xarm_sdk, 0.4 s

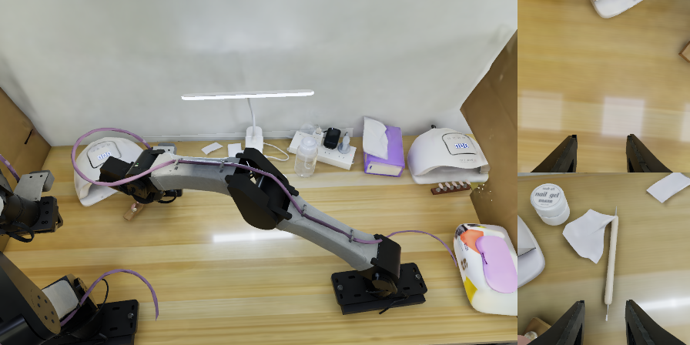R 343 146 49, 69 -14 -71, -18 -98 2, 27. L 193 387 132, 32 0 -95, 0 -100 0, 32. Camera -222 -15 781, 60 -8 -79, -13 -99 0
right.set_servo_cartesian([343.0, 146.4, 49.3, 178.3, -44.4, -9.0])
right.set_gripper_position(255)
left.set_servo_cartesian([192.5, 386.5, 131.5, 179.8, -18.9, 0.3])
left.set_gripper_position(301)

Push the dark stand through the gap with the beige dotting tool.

right.set_servo_cartesian([352.7, 144.3, 24.3, 179.2, -44.4, -10.5])
right.set_gripper_position(243)
left.set_servo_cartesian([192.4, 386.5, 131.5, 179.7, -18.9, 0.3])
left.set_gripper_position(308)
